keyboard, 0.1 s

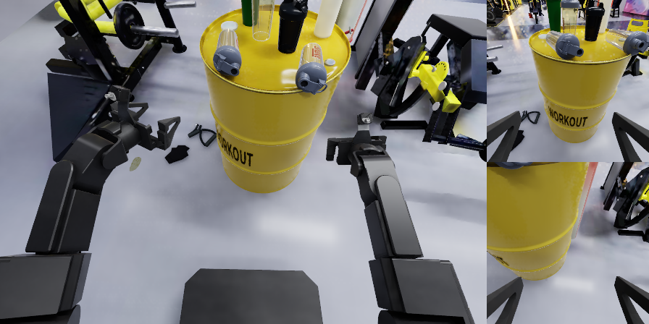R 305 517 378, 10 54 84, 99 -12 -4, 99. L -208 398 376, 45 27 85, 88 -1 -47, 99. Base. Camera 501, -1 86 51, 100 1 0

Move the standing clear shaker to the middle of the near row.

L> r9 i1 e1 x1
